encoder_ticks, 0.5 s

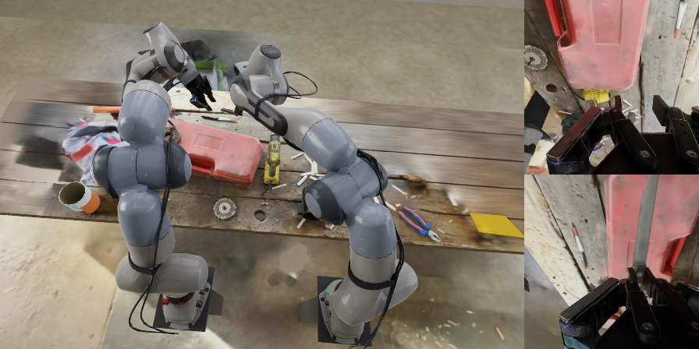R joints 30 36 3 -69 15 119 -54, 640 169 303, 7 35 -93, -99 17 -1, 15. L joints 4 24 4 -82 -27 97 112, 659 277 311, -7 -42 -90, 99 -15 0, 45. Camera -96 30 1200, 46 2 -89, 8 -100 2
2391,2453,2084,1262,2222,3404,1437,15,2095,2324,2090,1117,1744,3156,3322,45

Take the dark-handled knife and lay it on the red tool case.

2409,2536,2082,1391,2207,3351,1470,0,2101,2342,2078,1159,1726,3116,3326,45
